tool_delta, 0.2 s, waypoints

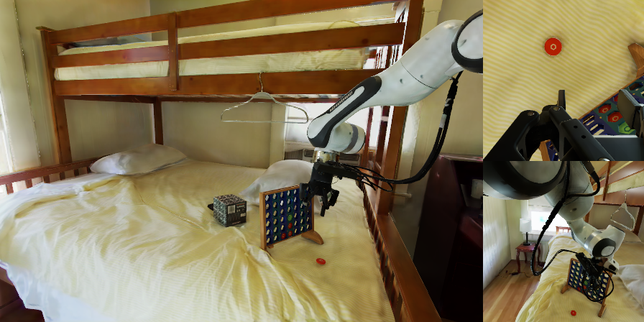R 267 350 788, -19 96 -21, -98 -20 -1, 58. Camera 522, 0 21 98, 100 -2 0

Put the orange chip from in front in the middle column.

R503488523497518524499
